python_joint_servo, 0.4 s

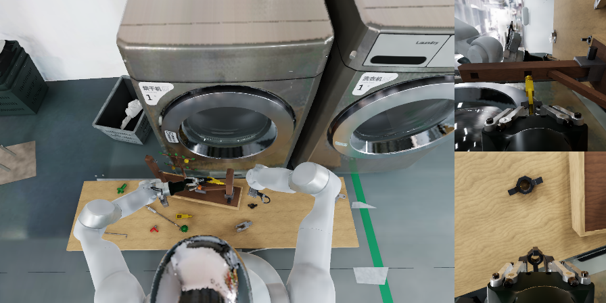R joints 28 72 -116 72 -8 -3 -31, 554 -184 145, 27 -7 -96, 37 93 4, 25. L joints -3 -54 95 -53 38 -30 -65, 521 55 316, 22 -97 -4, -1 3 -100, 6. Camera 41 -41 1491, 47 1 -88, -3 -100 -2
right.servo_j([0.484, 1.260, -2.025, 1.264, -0.137, -0.056, -0.539])
right.gripper.move(0.025)
left.servo_j([-0.061, -0.942, 1.659, -0.930, 0.667, -0.518, -1.141])
left.gripper.move(0.006)

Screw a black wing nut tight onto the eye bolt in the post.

right.servo_j([0.600, 1.052, -2.064, 1.617, -0.317, -0.247, -0.349])
right.gripper.move(0.000)
left.gripper.move(0.000)
